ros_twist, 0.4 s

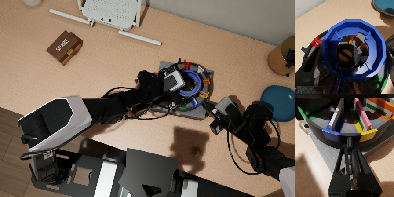R 299 -130 97, 46 74 -49, 85 -53 0, 6. L 338 -48 163, 56 -73 -39, -79 -61 0, 79. Camera 99 21 929, 22 5 -98, 21 -98 0

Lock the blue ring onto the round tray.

right_twist: {linear: {x: 0.000, y: 0.000, z: 0.000}, angular: {x: 0.00, y: 0.00, z: 0.00}}
right_gripper: {position: 0.000}
left_twist: {linear: {x: 0.005, y: 0.008, z: -0.003}, angular: {x: 0.01, y: 0.02, z: -0.70}}
left_gripper: {position: 0.038}
